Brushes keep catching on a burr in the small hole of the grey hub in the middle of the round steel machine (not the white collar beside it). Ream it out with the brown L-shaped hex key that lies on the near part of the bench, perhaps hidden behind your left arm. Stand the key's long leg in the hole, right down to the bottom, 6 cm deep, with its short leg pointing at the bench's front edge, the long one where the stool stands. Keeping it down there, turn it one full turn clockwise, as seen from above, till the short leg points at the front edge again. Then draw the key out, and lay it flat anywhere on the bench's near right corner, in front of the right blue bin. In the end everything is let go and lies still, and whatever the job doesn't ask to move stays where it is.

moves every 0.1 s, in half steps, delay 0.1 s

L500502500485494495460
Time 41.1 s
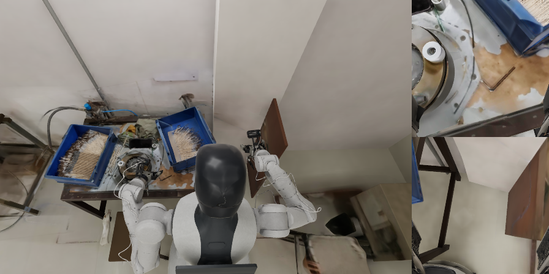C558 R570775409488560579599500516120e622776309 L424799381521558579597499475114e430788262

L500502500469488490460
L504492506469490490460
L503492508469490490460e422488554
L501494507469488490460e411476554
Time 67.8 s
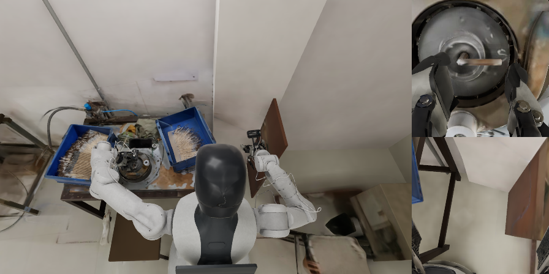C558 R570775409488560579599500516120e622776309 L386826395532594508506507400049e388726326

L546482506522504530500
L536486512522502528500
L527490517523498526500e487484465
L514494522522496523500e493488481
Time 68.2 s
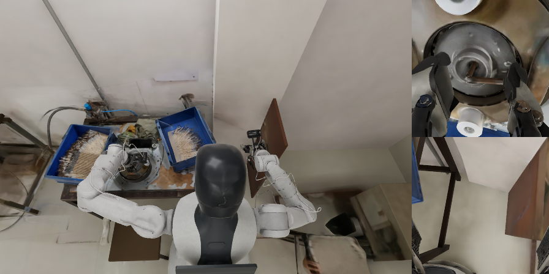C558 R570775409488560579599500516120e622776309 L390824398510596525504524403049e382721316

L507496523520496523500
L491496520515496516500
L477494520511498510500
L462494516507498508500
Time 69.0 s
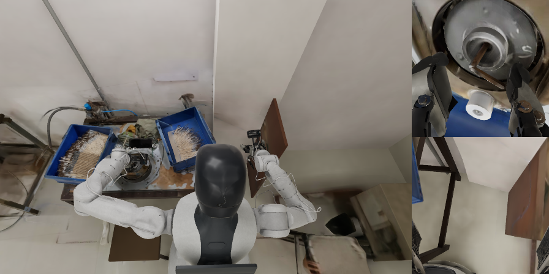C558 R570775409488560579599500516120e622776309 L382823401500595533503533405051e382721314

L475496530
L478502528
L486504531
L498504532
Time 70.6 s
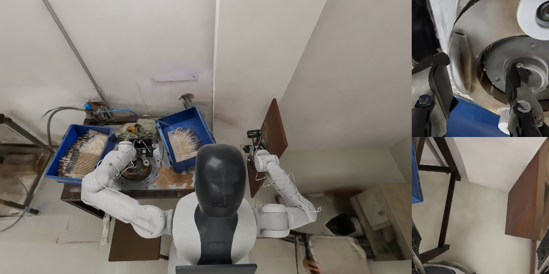C558 R570775409488560579599500516120e622776309 L392823409500594533503533406050e385721321

L498500466
L490502469
L484502473
L483500484
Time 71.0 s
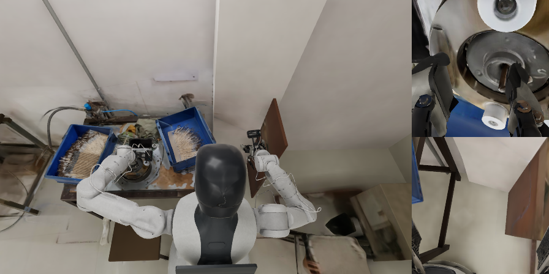C558 R570775409488560579599500516120e622776309 L389823403500594534503534406050e382720316

L487500490
L488500492
L486502491
L500502485497498501500
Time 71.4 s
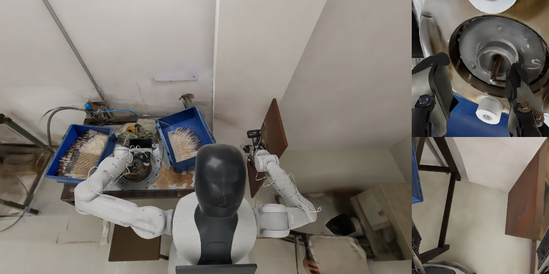C558 R570775409488560579599500516120e622776309 L387823401500594533503533406050e382720314

L512502479497498503500
L514506475484500506500
L504508473473498510500
L500502491485498509500
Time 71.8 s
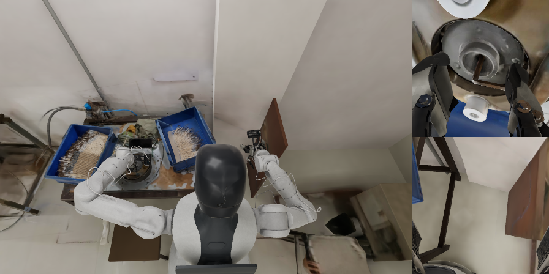C558 R570775409488560579599500516120e622776309 L389824396495597523503523403050e382720315

L492504494484498510500
L484506491477498511500
L488504497483500508500
L486504496489500506500
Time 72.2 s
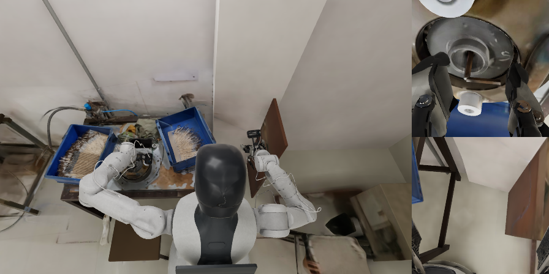C558 R570775409488560579599500516120e622776309 L387824395489599510503511401050e386719323

L485506495488500508500
L486506498488500508500e524484538
L487506499489498506500e527480541
L482500501488500508500
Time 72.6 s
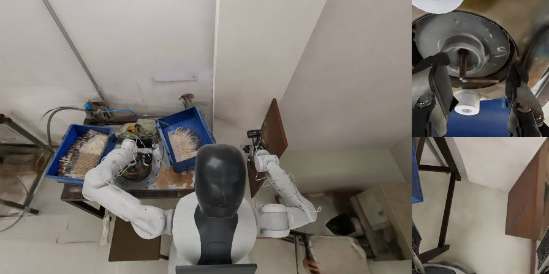C558 R570775409488560579599500516120e622776309 L385825395485599502504503400050e389718328

L488498501491500505500
L496502500
L497504497
L497504497
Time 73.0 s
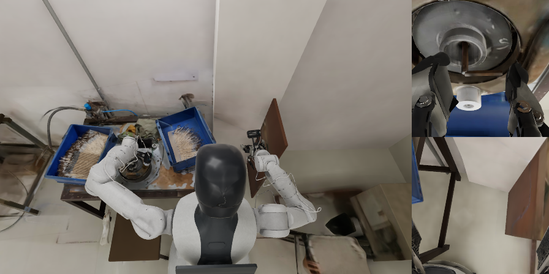C558 R570775409488560579599500516120e622776309 L384825395483599499504499400050e391716331

L499502497
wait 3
L501500498500500500495
L500500500500500500495
L500500500500500500492
L500500500500500500492
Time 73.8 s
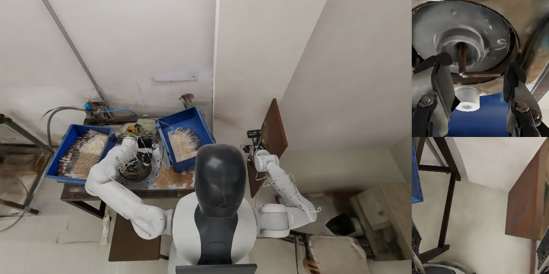C558 R570775409488560579599500516120e622776309 L384825395483599499504499400043e391716331

L500500500500500500492
L500500500500500500492
L500500500500500500492
L500500500500500500495
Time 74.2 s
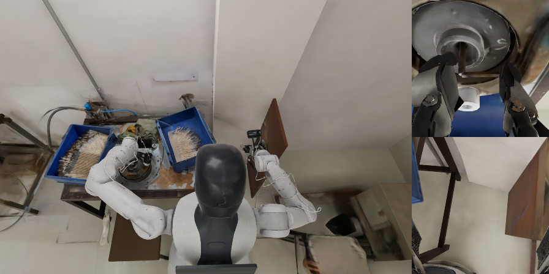C558 R570775409488560579599500516120e622776309 L384825395483599499504499400037e391716331

L500500500502500501495
L500480500502500501506
L500460500
L499446502
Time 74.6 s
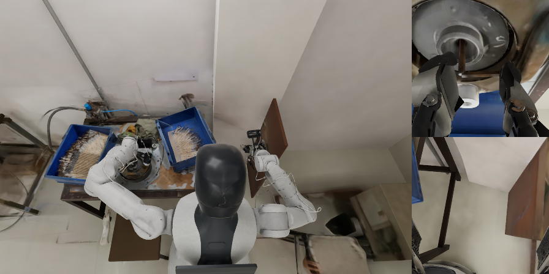C558 R570775409488560579599500516120e622776309 L384822394483599499504499400037e391714330

L500442504e502460490
L505428503502500492500e517428497
L508412502501502487500
L522424490504500478500
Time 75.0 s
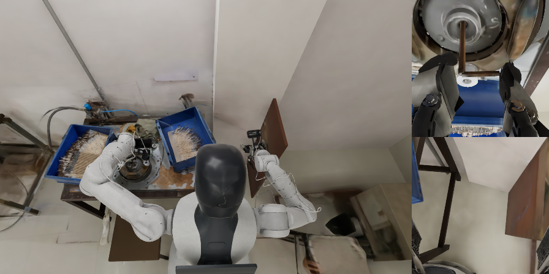C558 R570775409488560579599500516120e622776309 L387806394492600499503499400037e392703326

L541446479503500469500
L551474466501500470500e502462472
L553490463500500476500e496476472
L558498461500500476500
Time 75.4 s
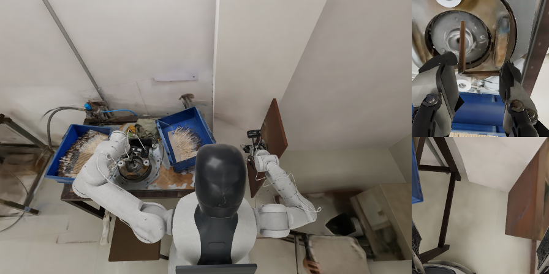C558 R570775409488560579599500516120e622776309 L396802388511599500503499400037e392695322

L561502462502500477500
L563504463502500477500e494488475
L563504463501500478500e501482483
L538502476501500487500
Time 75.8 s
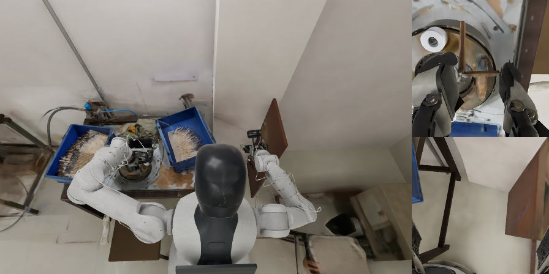C558 R570775409488560579599500516120e622776309 L410803380529596500504499400037e390694317

L545506483501502489500
L560512484501500487500e516484514
L571516480500500487500e518482517
L541512482499502493500
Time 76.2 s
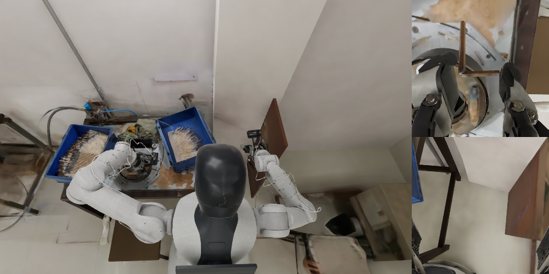C558 R570775409488560579599500516120e622776309 L421805377537593501504500400037e392692318

L544514490500502496500
L562518495501500494500e520494529
L572520491499502493500e523496535
L545516492
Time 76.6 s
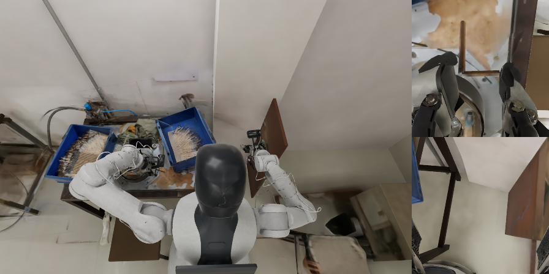C558 R570775409488560579599500516120e622776309 L432808376541591502504500400037e394691322

L546516495500502496500
L561518497501500494500
L572522491499502493500
L547516493
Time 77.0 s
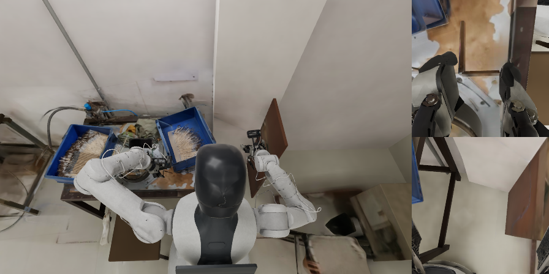C558 R570775409488560579599500516120e622776309 L443811376544590502504500400037e397692327

L547516493498502495500
L561520497501500494500
L572522491501500494500
L548516491
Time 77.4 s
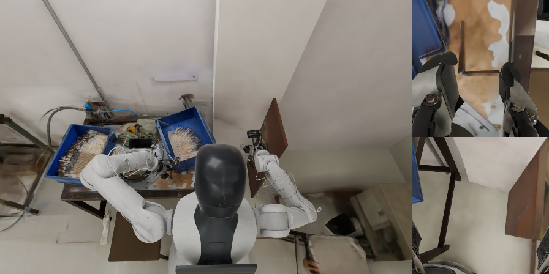C558 R570775409488560579599500516120e622776309 L456815375548588502504500400037e400696333

L545522494497502497500e505526522
L555532499e510534531
L562534500500500496500
L543524498
